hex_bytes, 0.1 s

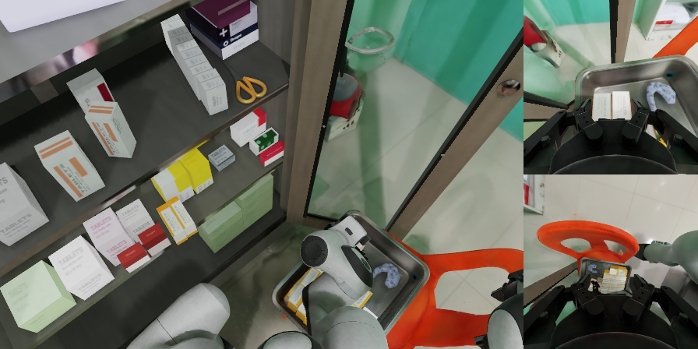R 395 696 112, -1 100 0, -57 -1 -82, 85. L 269 1092 394, 47 81 36, 60 1 -80, 78. Camera 1164, 0 87 50, 100 0 0

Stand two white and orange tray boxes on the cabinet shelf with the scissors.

800800800800800800002800800800800800800151
